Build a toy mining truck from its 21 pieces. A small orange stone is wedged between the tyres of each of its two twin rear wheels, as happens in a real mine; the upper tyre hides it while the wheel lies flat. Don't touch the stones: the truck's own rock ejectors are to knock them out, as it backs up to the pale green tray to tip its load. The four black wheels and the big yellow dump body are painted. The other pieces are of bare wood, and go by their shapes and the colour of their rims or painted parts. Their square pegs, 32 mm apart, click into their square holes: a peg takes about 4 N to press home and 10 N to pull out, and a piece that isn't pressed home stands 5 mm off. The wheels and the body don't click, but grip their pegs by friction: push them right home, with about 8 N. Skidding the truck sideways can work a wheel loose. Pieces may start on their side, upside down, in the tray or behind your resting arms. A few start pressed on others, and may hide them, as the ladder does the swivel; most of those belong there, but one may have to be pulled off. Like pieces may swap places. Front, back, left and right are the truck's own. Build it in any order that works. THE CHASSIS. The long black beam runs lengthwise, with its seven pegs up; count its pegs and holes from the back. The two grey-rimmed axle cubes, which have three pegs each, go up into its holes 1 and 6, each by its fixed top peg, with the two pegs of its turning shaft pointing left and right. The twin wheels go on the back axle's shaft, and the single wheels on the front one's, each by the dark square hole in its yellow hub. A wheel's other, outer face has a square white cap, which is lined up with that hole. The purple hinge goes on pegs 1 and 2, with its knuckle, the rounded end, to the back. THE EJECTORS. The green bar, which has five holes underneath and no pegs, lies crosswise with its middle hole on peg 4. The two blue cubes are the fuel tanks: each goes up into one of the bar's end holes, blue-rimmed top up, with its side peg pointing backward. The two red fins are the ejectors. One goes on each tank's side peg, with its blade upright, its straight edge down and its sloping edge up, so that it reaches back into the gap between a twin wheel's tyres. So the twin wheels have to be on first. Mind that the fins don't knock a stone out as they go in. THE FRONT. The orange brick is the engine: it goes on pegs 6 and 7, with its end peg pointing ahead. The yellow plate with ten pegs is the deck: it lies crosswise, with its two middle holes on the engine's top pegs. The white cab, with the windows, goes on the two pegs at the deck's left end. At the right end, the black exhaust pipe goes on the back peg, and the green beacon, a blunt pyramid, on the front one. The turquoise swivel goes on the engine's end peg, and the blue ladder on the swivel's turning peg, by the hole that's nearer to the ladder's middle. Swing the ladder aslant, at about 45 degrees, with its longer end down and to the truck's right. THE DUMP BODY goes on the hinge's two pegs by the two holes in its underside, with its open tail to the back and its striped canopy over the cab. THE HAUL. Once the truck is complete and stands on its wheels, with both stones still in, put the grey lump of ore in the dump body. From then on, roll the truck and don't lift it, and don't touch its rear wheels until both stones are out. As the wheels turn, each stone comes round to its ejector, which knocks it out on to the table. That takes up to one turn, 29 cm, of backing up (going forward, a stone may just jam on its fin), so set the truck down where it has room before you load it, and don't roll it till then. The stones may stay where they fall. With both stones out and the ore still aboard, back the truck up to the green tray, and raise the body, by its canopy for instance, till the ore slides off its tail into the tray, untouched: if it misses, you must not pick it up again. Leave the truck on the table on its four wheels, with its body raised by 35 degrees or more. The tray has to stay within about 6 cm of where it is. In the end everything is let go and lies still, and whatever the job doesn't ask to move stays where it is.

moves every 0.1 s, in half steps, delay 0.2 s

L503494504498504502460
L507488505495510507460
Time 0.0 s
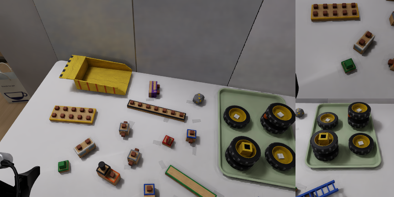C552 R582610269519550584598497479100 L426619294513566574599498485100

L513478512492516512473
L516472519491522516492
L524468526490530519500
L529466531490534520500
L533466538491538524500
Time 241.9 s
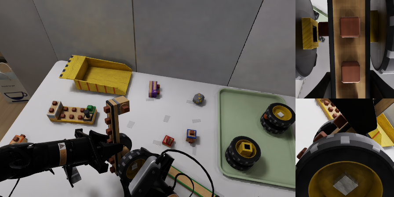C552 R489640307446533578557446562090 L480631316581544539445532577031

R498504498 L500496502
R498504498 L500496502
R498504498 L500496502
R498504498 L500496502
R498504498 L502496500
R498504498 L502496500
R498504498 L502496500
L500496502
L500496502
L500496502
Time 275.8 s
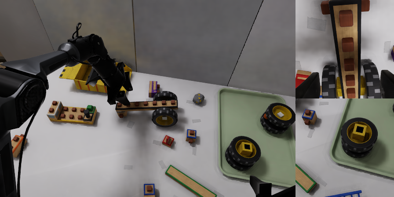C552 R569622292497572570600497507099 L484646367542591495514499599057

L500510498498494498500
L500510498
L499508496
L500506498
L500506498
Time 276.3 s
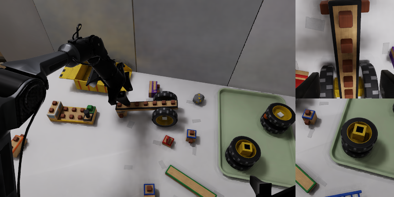C552 R569622292497572570600497507099 L484646368542590496512499599057

L500506498
L500506498
L500506498
L500506498
L500504498
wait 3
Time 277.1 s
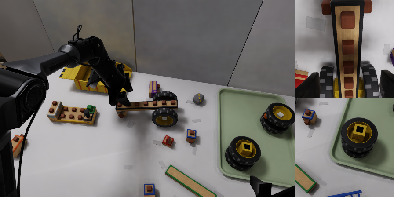C552 R569622292497572570600497507099 L484647367543590496510500599057

L504514499
L510528500
L516542499
L520548498
L522544497
L522540499
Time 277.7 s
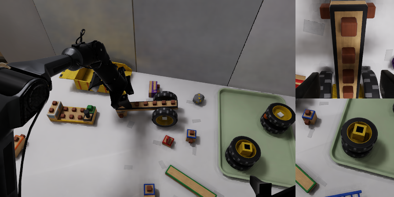C552 R569622292497572570600497507099 L485651367543590496509501600057

L518532500
L516528501
L512520499
L510516498
L508508498
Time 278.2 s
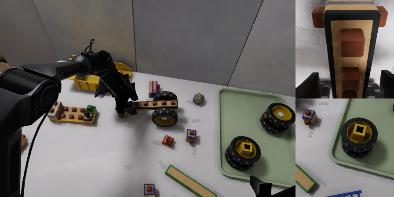C552 R569622292497572570600497507099 L489660367543590496508501600057

L506504499
L504500499502504500460
L504500499502504500460
L504498499502504500460
L502498500500504500470
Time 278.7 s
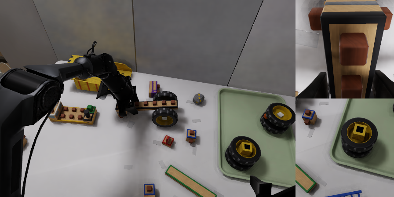C552 R569622292497572570600497507099 L490661367543590496508501600037

L502498500500504500470
L502498500502504500470
L504488499
L504480499500502500490
L504464497
L504450499
L504442499
L505434503506504499490
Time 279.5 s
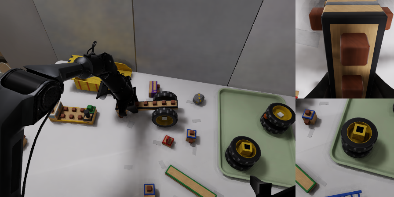C552 R569622292497572570600497507099 L489661367543590495508502600031

L508442507507504496490
L508452507507502496490
L508462507505502497490
L508466507505502497490
L508466507507502496490
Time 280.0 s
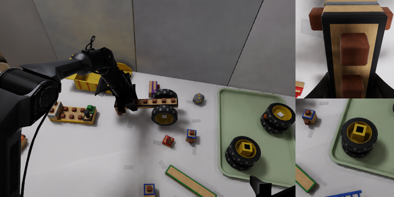C552 R569622292497572570600497507099 L489657366541591493509503600031

L508468507507502496490
L508468507507502496490
L508468507507502496490
L508468507507502496490
L508468507507502496490
L506474507505502497490
L505482505
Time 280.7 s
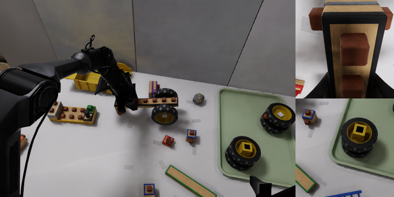C552 R569622292497572570600497507099 L489656366542591493509503600031

L503490504
L502494500
L502494502
L502494502
L502494502
L500496500
L500496500
L500496500
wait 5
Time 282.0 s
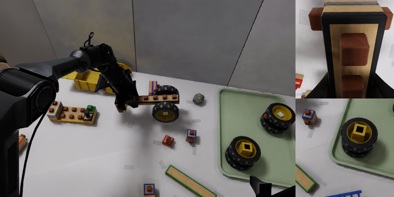C552 R569622292497572570600497507099 L490653367543590495509501600031

R510498510503504495500 L504488499504504499490
R519496523507506492500 L505478497508508500490
R536490544511510485500 L511466492516516499490
R549482559516512478500 L514464489520522498490
R540484545513508483500 L510478490514518499490
R541480551517506482500 L509484486515518501490
R543478560518504478500 L509484486516518501490
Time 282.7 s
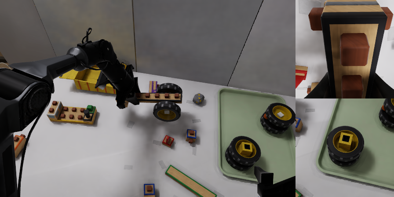C552 R574621297505569572600491502099 L491647366544590498516494599031

R548476572519504474500 L511480483520522500490
R545480578519498472500 L511478485522524499490
R542486583519492474500 L511476485523524501490
R536492584517488474500 L511478483523524501490
R523510581512478479500 L510476481525526501490
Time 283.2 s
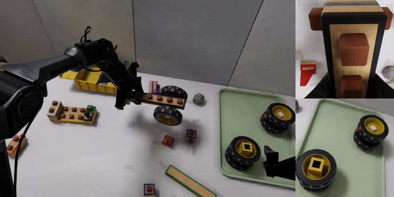C552 R583619309518561577597477496099 L493642362545589501530484594031

R510528578506470482500 L510476480527526501490
R501532563502470489500 L509480484523524501490
R489548545496466499500 L508480482525526501490
R480558533491462504500 L510478480527528501490
R478550521489468506500 L507484484523522501490
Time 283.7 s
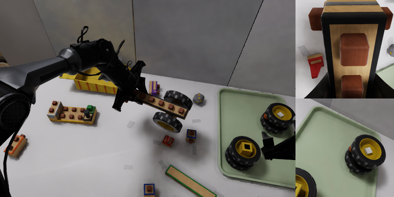C552 R589626326514555582593463509099 L496635357546588507548469582031

R475554507486468511500 L508482480525524501490
R473562498483468516500 L507478476527526502490
R479548496486476513500 L505486485521520502490
R475548487484478513500 L504484481523522503490
R475550481483478516500 L503482477527526502490
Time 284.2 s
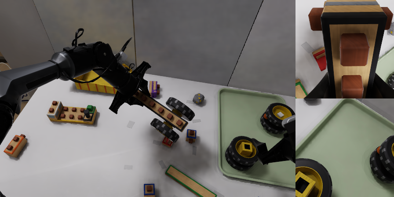C552 R585638328492563577591472532099 L497630351548587512562457566031

R474552475482478520500 L504480469533532503490
R475550470481478518500 L505478466535536503490
R478538474483482516500 L503482467535536503490
R483530477485484515500 L501484467536534505490
R486520481488488513500 L501486465534534505490
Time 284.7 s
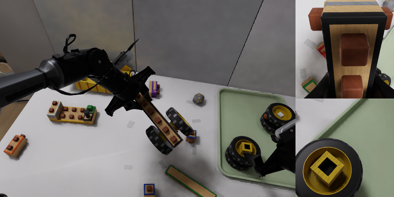C552 R581648325476570568588486546099 L497626344550585516573449545031

R488514484492490510500 L500486463534534505490
R492506491495494505500 L496490464534534505490
R495502495 L495494464536534505490
L493496465536534505490
L492498463536534507490
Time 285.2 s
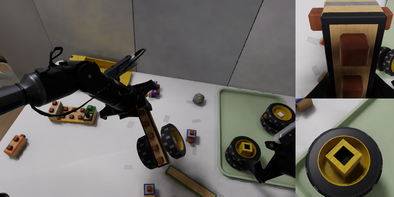C552 R578653321466572560585497553099 L496622334553582521582444509031

L490502461534534507490
L488504462534534507490
L486508462534534507490
L486510464536534507490
L484516463537534509490
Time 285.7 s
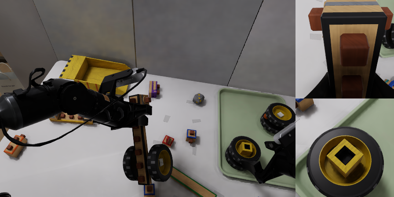C552 R578653321465572560585497553099 L493621324556579524583449476031

L482518463535534509490
L480522463535534509490
L478524466533532509490
L480524472530530508490
L483524477526524507490
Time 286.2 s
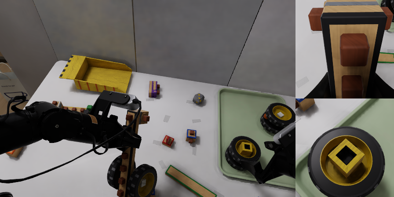C552 R578653321465572560584497554099 L489624315558577526576460448031

L489518488520518506490
L492514491515512505490
L493514495513510503490
L493514497513508503490
L495514497513508503490
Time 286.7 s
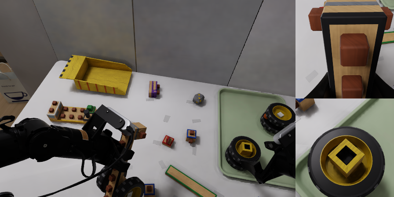C552 R578653321465572560584497554099 L485628309559577526566473430031

L496512499511506502490
L496512499511506502490
L494514499509506502490
L498510502509504502490
L501506506506502501490
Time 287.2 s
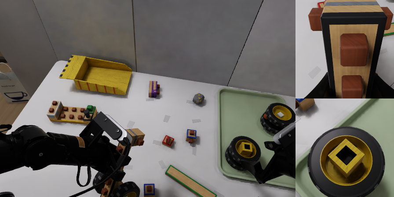C552 R578653321465572560584497554099 L483631306558577526562478425031

L502502508
L502502510
L502502510
L502502510
L502502510
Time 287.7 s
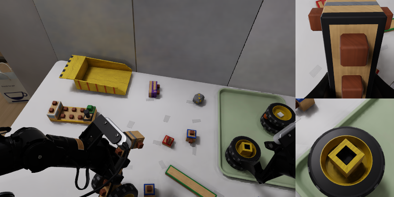C552 R578653321465572560584497554099 L483631306558577526561480423031

L502502510
L502502510
L502502510
L502504508
L501504506
L501504506
L501504506
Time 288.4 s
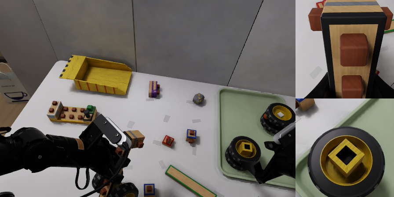C552 R578653321465572560584497554099 L483631306559577526561480423031

L501504506
L501504506
R496510509 L501504506
R492520518502498500500 L502504508
R489524525 L500504508
R488524531 L499504506
R490522531 L501504506
R494520528 L501504506
R496514521 L501504506
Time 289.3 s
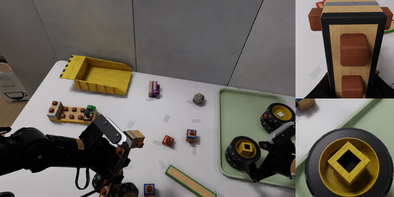C552 R575657323463572559584498554099 L483631306559577526561480423031

R498512519 L501504506
R499506513 L501504506
R500504510 L502504508
R502500508501502496460 L500504508
R501500506501502496460 L499504506
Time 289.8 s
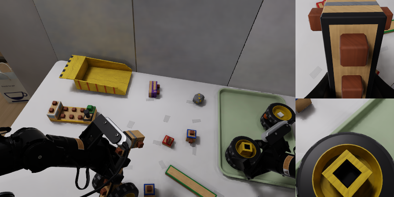C552 R574660326463572560584498554099 L483631306559577526561480423031

R501500506499502496460 L501504506
R501500506501500496460 L501504506
R503500505501500496460 L501504506
R501490504 L501504506
R501480504500502498490 L501504506
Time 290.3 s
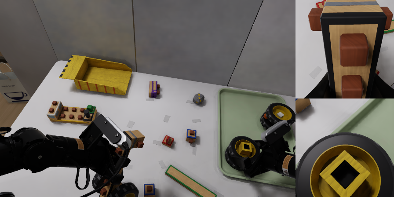C552 R574660326464572560584498554090 L483631306559577526561480423031

R501466504 L500504508
R501452506 L500504508
R500446508 L501504506
R500446508505498497490 L501504506
R498460509 L501504506
R498472509 L499504506
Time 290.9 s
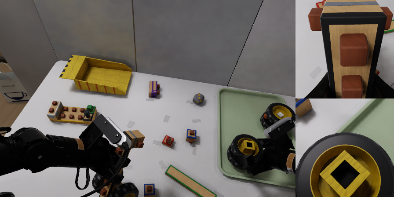C552 R575655326465573558585499552090 L483631306559577526561480423031

R496480509 L501504506
R496480509506498499490 L501504506
R496480509506498499490 L500504508
R496480509506498499490 L500504508
R496480511506498499490 L499504506
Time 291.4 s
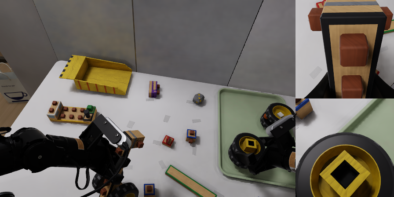C552 R575653325465573558585499552090 L483631306559577526561480423031

R496482511506498499490 L501504506
R496480511506498499490 L501504506
R496482509506498499490 L501504506
R496482509506498499490 L501504506
R496482509508498498490 L501504506
R496482509508498498490 L500504508
R490478500507494496490 L513500501500506502490
R484474493509492496490 L525498495499512504490
R471458488517486492490 L547494488497520507490
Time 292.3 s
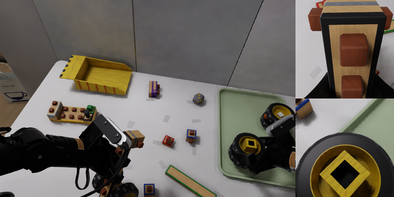C552 R575653325465573558585499553090 L483631306559577526560480423031

R458446486522480489490 L562494485498526509490
R447430489530474488490 L564496482498526509490
R443424492536470486490 L562500483498526509490
R440420494537468484490 L550502485498522509490
R440420498540468485490 L540504487497518507490
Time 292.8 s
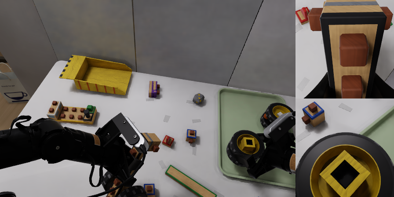C552 R569645323464569563579486560090 L493629304559579517549481415031

R440420498540468485490 L525506491497510505490
R442422498540468485490 L513508495499506504490
R440424498540468487490 L506508499
R440424498538468488490 L504508501
R438424499540468487490 L504508501
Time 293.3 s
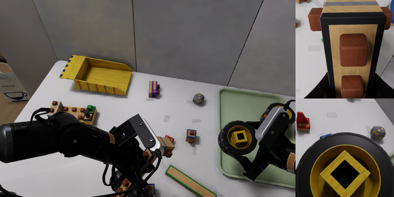C552 R559631322456557569560462570090 L498628302558580510541482411031

R439422501540468487490 L504508501
R439422503543468489490 L504508501
R437422503543468489490 L504508501
R435428503543466489490 L504508501
R434430506541466489490 L504508501
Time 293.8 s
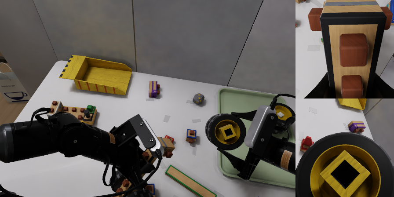C552 R547621321445547569539441571090 L498628302558581510541481411031

R430436509541464491490 L503506504
R429442511539464492490 L503504504
R425452514538464494490 L501502504
R422458516536464495490
R417466524536462495490
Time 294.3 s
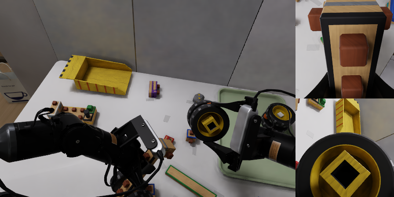C552 R535612322433537564517423562090 L499629302558581510541481411031

R414470528536462495490
R411474533536464496490
R411476535536466498490
R432476527529476502490
R432478529528478504490
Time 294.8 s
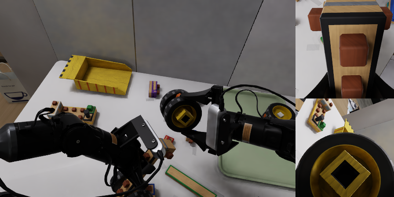C552 R519610326420530551496411546090 L499629302557581509541481411031

R431480531528478504490
R438480527524482505490
R446480526522484506490
R452478524520486506490
R454478522518488506490
